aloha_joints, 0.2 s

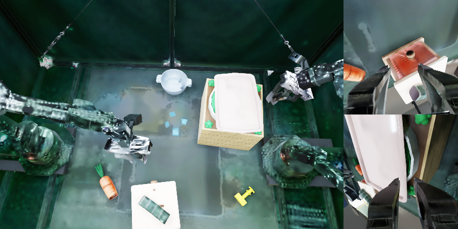R joints -92 -39 41 39 88 -4, 152 -341 244, 0 60 -80, 3 -80 -60, 22. L joints 1 -3 28 -19 47 -73, -54 91 142, -24 -31 -92, -7 -94 34, 42. Camera -232 -27 927, 41 2 -91, 5 -100 1
[0.012, -0.046, 0.488, -0.338, 0.812, -1.281, 0.66, -1.600, -0.677, 0.722, 0.673, 1.528, -0.062, 0.34]

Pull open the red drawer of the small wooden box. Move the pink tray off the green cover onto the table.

[0.011, 0.085, 0.356, -0.379, 0.918, -1.394, 0.66, -1.578, -0.640, 0.732, 0.692, 1.505, -0.050, 0.34]
